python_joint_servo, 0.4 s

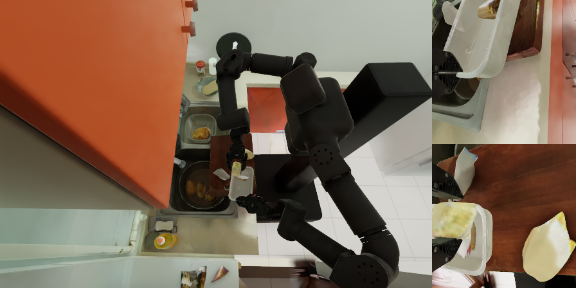R joints 85 -168 -79 -106 67 -60 22, 262 101 116, -4 28 -96, -99 11 7, 53. L joints -63 107 -110 -145 -85 -7 -21, 255 263 80, 50 -32 -80, 8 94 -32, 2. Camera 370 481 1120, 1 -46 -89, -100 -1 0
right.servo_j([1.490, -2.935, -1.380, -1.854, 1.171, -1.048, 0.390])
right.gripper.move(0.053)
left.servo_j([-1.105, 1.869, -1.924, -2.525, -1.490, -0.117, -0.363])
left.gripper.move(0.002)

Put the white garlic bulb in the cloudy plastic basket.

right.servo_j([1.592, -2.944, -1.413, -1.906, 1.230, -0.880, 0.464])
right.gripper.move(0.012)
left.gripper.move(0.000)
